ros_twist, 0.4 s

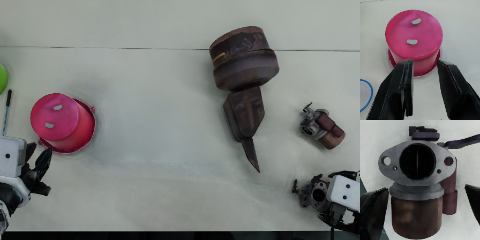R 166 -319 30, 15 40 -91, 94 -35 0, 80. L 238 227 144, 74 -14 -66, -18 -98 1, 26. Camera 159 3 721, 23 -3 -97, 1 -100 3

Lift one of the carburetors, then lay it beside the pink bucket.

right_twist: {linear: {x: 0.000, y: 0.000, z: 0.003}, angular: {x: 0.00, y: 0.00, z: 0.00}}
right_gripper: {position: 0.080}
left_twist: {linear: {x: 0.000, y: 0.000, z: 0.000}, angular: {x: 0.00, y: 0.00, z: 0.00}}
left_gripper: {position: 0.026}
